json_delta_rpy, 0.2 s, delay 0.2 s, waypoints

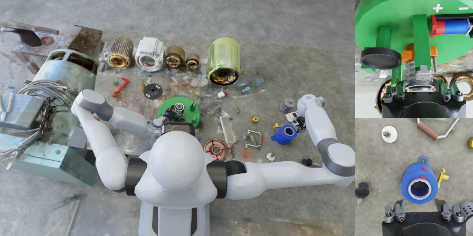R 381 -678 156, 9 -24 -97, 93 37 -1, 65. L 511 -7 124, 76 -41 -50, 48 88 1, 59. Camera -170 2 1291, 46 0 -89, 2 -100 1

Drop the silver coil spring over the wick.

{"right": {"position": {"x": 0.0, "y": -0.2, "z": -0.2}, "rotation": {"roll": 0.0, "pitch": 0.0, "yaw": -0.1}, "grip": 0.73}, "left": {"position": {"x": 0.2, "y": -0.4, "z": 0.0}, "rotation": {"roll": 0.2, "pitch": 0.0, "yaw": -0.2}, "grip": 0.86}}
